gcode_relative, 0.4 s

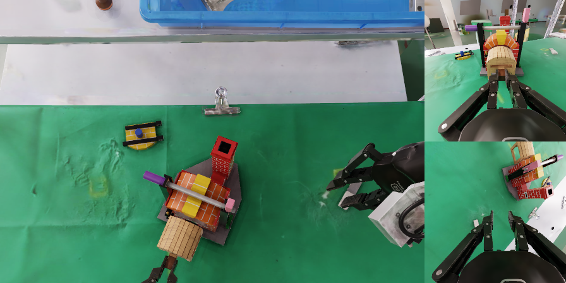R 413 -186 198, 0 46 -89, 62 70 36, 31. L 307 86 65, 92 -34 -18, -35 -94 1, 14. Camera 249 10 891, 33 1 -94, 2 -100 0

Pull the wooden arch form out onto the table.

T1 G91 G1 X0.0 Y0.0 Z0.0 A0.0 B0.0 C0.0 S31.6
T2 G91 G1 X0.1 Y-0.2 Z-0.9 A0.0 B0.0 C0.0 S0.0
